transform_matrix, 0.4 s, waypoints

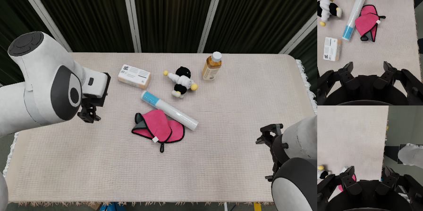R 319 -253 295, -3 -2 -100, -100 -2 3, 85. L 522 224 216, 4 -15 -99, -98 19 -7, 85. Camera 258 39 812, 40 -2 -92, -3 -100 1
right matrix: 0.016 -1.000 -0.027 0.319 -1.000 -0.015 -0.020 -0.253 0.020 0.027 -0.999 0.295; gripper: 0.085
left matrix: -0.194 -0.980 0.038 0.522 -0.970 0.187 -0.153 0.224 0.143 -0.067 -0.988 0.216; gripper: 0.085

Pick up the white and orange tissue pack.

left matrix: -0.361 -0.932 0.022 0.706 -0.891 0.338 -0.303 0.201 0.275 -0.129 -0.953 0.135
